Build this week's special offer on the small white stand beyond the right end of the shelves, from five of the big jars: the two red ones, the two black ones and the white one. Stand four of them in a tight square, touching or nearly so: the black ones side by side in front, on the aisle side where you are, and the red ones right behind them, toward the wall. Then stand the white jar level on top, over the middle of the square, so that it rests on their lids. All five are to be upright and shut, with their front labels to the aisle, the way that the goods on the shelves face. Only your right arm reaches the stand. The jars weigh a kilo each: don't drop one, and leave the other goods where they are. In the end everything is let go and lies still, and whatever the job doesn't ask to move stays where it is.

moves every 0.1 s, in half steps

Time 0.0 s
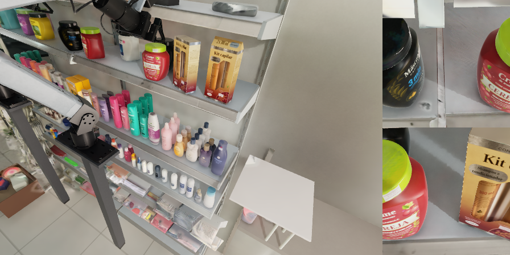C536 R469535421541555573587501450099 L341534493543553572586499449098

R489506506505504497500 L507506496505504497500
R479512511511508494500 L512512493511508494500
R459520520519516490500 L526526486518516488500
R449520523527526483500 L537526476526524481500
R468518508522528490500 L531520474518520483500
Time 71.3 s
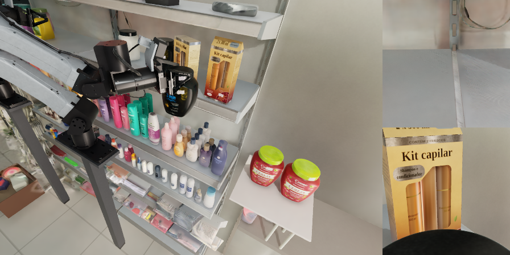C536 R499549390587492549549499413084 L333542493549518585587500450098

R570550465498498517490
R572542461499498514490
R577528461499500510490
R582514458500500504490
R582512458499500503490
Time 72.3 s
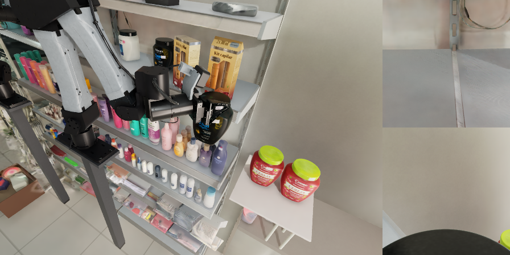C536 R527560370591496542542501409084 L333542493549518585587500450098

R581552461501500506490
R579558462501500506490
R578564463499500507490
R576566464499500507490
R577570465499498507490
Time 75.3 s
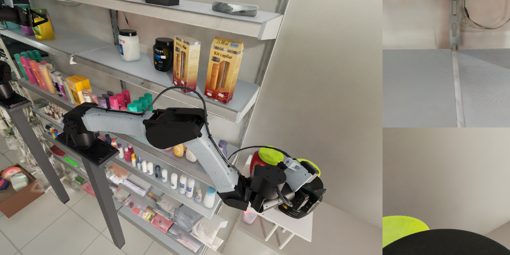C536 R598604341591496541541500409084 L333542493549518585587500450098

R514536504
R512534505
R508530507
R506526506
R504524507
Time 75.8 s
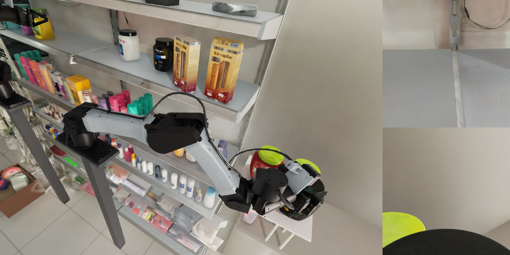C536 R599605341591496541541500409084 L333542493549518585587500450098

R504524507
R504524507
R504526507
R502524508
R500520509
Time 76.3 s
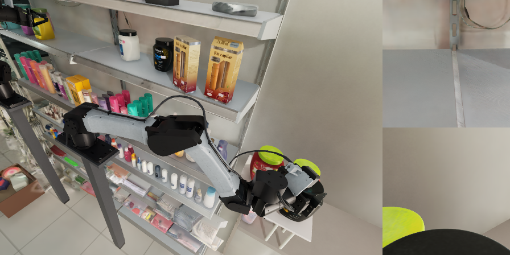C536 R599607341591496541541500409084 L333542493549518585587500450098

R499510507
R501496506
R502490504
R503488501
R501490497
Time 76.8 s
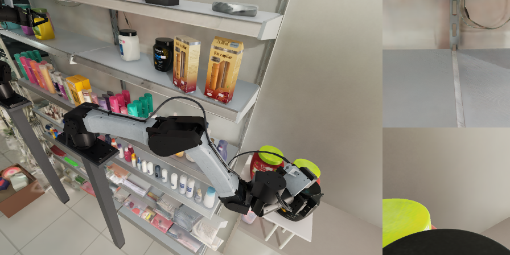C536 R599609342591497541541501409084 L333542493549518585587500450098

R501490497
R501494497
R501494497
R501502497
R501510497
R501520497
R499536498
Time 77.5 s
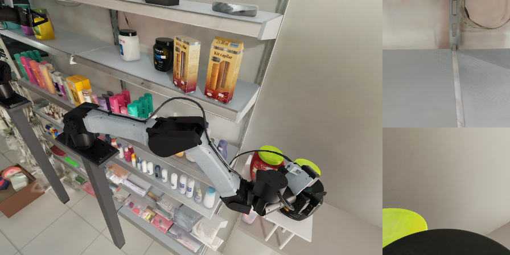C536 R600607342591495541541499409084 L333542493549518585587500450098

R495550498
R493558499
R491562500502500508490
R489554501502500508490
R491546500502500508490
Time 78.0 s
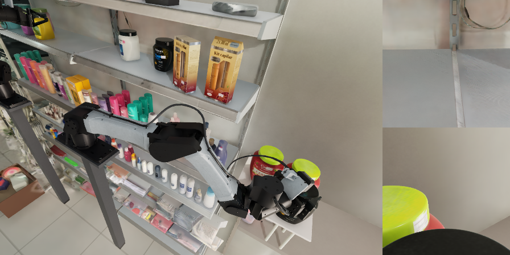C536 R599614342591496541541500409084 L333542493549518585587500450098

R489548501503500510490
R489552501503500510490
R488558502504500512490
R486564503505500513490
R486570503503500514490
R484572504504500516490
R484570504504500516490
R484570504503500514490
R484570504503500514490
R486570503504500516490
R486570503504500516490
R486570503503500514490
R486568503503500514490
R486566503503500514490
R486564503505500513490
R486564503505500513490
R487562505503500514490
R487562505503500514490
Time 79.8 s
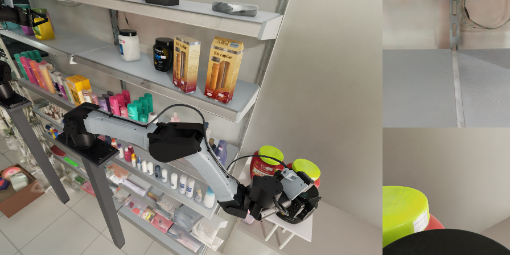C536 R599614342591496541541500409084 L333542493549518585587500450098

R488560504503500514490
R496514500500500504515
R505470497499502494515
R507458496498500492511
R511436494496500488500
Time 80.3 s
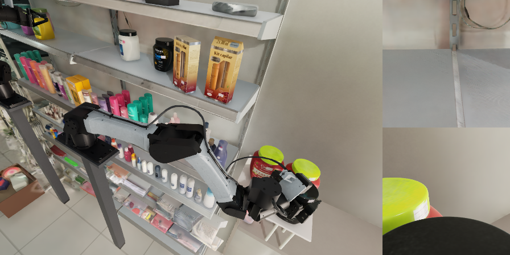C536 R599616342591497541541501409098 L333542493549518585587500450098

R508398498497500490500
R506360499497500490500
R475332513496500488500
R479336511496500484500
R493350508494500481500
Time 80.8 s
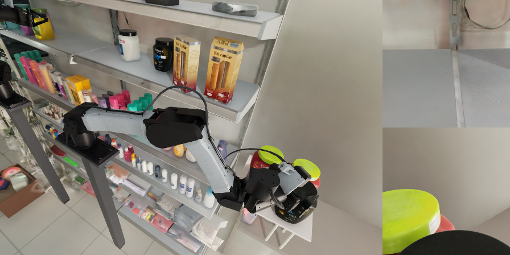C536 R595609342592500539539503408098 L333542493549518585587500450098

R474346519494498481500
R448362530495498487500
R435364535495498487500
R441364534494498485500
R438374533494500485500
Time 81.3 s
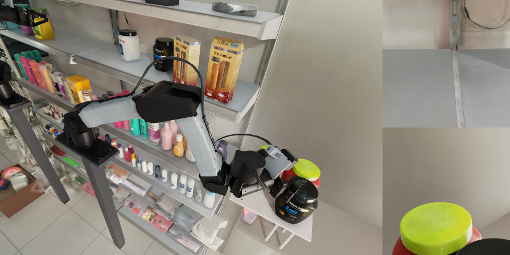C536 R582600348592501540540504409098 L333542493549518585587500450098

R434384533495500487500
R437388532495500487500
R437388530495502487500
R434386529495502487500
R437388527495502487500
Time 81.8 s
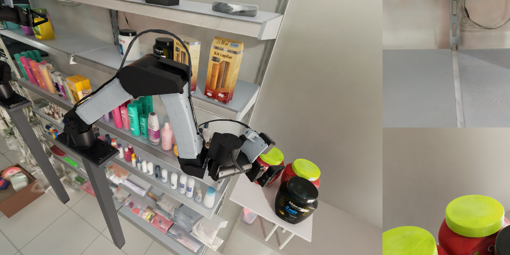C536 R567594355591504541541507409098 L333542493549518585587500450098

R437386527494504485500
R435388526494504485500
R435390526494504485500
R435390526493504483500
R433390527495504482500
